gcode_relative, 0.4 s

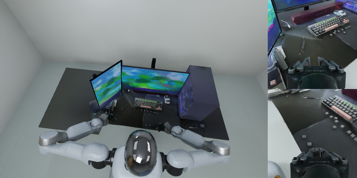R 394 -170 25, 41 57 -71, 81 -59 0, 16. L 434 205 120, 61 -47 -64, -60 -80 1, 25. Camera -105 38 1426, 55 2 -83, 8 -100 3

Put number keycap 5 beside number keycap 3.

T1 G91 G1 X-2.4 Y-2.3 Z-8.2 A0.1 B-0.3 C-0.5 S0.5
T2 G91 G1 X0.0 Y0.0 Z0.0 A0.0 B0.0 C0.0 S26.1
